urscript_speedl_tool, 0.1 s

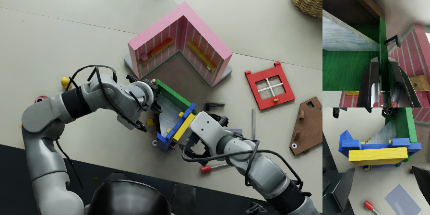R 74 799 150, -54 72 44, 62 -1 78, 82. L -19 832 262, 31 86 40, -79 0 61, 10. Camera 936, 0 97 25, 100 0 0

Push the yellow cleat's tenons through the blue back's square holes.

speedl(in_tool([0.001, 0.006, -0.030, 0.00, 0.00, 0.00]), a=5) # right
rq_move(0) # right
speedl(in_tool([0.000, 0.000, 0.000, 0.00, 0.00, 0.00]), a=5) # left
rq_move(255) # left
